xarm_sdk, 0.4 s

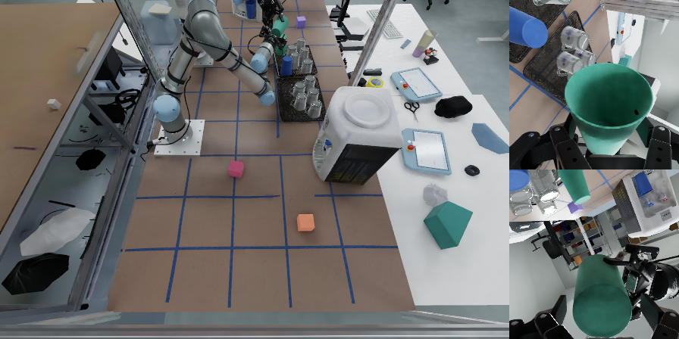R 542 120 312, 34 94 0, -87 31 39, 87. L 553 163 312, 48 -73 -48, 53 -19 82, 71. Camera 432 -1123 1004, -2 48 -88, 100 0 -2
right.set_servo_cartesian([541.8, 119.8, 312.4, 89.7, 67.0, 159.8])
right.set_gripper_position(846)
left.set_servo_cartesian([553.4, 162.8, 312.3, 120.3, 17.3, 43.0])
left.set_gripper_position(686)

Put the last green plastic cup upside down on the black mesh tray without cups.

right.set_servo_cartesian([542.9, 119.5, 311.4, 89.7, 66.9, 159.8])
right.set_gripper_position(215)
left.set_servo_cartesian([552.5, 162.7, 312.2, 120.4, 17.1, 43.2])
left.set_gripper_position(355)
